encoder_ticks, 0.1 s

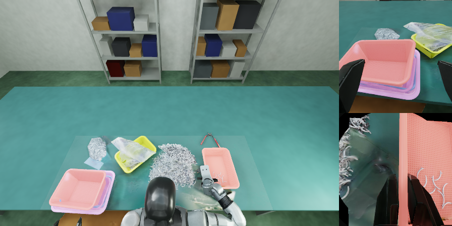R joints -11 -71 -3 -36 96 55 -49, 265 -248 107, 68 -17 -71, 6 -96 28, 9. L joints 76 22 97 4 -76 21 -81, -27 397 319, 95 16 -27, 15 -99 -6, 82. Camera -75 -26 1082, 66 3 -75, 4 -100 0
1924,1246,2019,1638,3135,2669,1489,9,2910,2294,3151,2091,1181,2284,1131,82

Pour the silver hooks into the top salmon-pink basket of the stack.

1916,1239,2013,1639,3138,2668,1480,0,2911,2294,3151,2091,1180,2284,1131,82
